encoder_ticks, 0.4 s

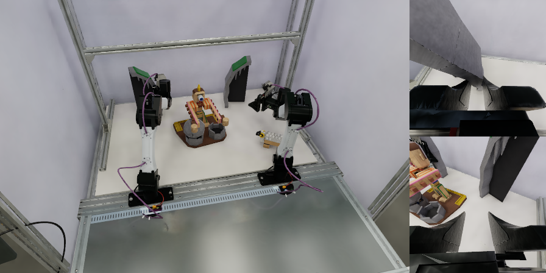R joints -16 90 37 45 -52 -7, 411 -291 161, 81 58 -8, 59 -81 0, 55. L joints -15 122 87 20 -29 -3, 602 232 138, 93 26 -25, 24 -97 -10, 24. Camera -687 178 999, 72 -13 -69, -18 -98 0
1861,3071,2466,2565,1458,1969,55,1874,3441,3033,2271,1723,2017,24

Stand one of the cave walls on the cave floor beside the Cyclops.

1861,3071,2466,2565,1458,1969,56,1842,3316,2969,2214,1725,2020,0
